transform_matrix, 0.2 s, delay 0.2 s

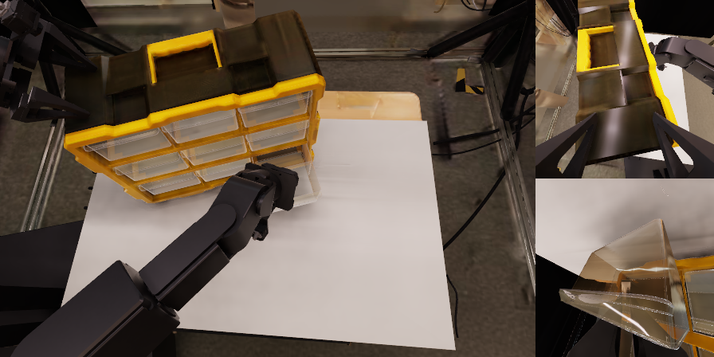R 676 148 93, 46 42 -78, -82 54 -19, 10. L 397 255 331, 67 -8 -74, -11 -99 0, 80. Camera 640 -81 703, 0 36 -93, 98 -17 -7
right matrix: -0.341 -0.821 0.458 0.676 -0.730 0.538 0.421 0.148 -0.593 -0.191 -0.783 0.093; gripper: 0.010
left matrix: 0.736 -0.108 0.669 0.397 -0.077 -0.994 -0.076 0.255 0.673 0.004 -0.740 0.331; gripper: 0.080

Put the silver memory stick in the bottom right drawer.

right matrix: -0.346 -0.815 0.464 0.678 -0.725 0.547 0.418 0.144 -0.595 -0.192 -0.781 0.092; gripper: 0.005
left matrix: 0.754 -0.107 0.648 0.396 -0.082 -0.994 -0.069 0.255 0.651 -0.001 -0.759 0.321
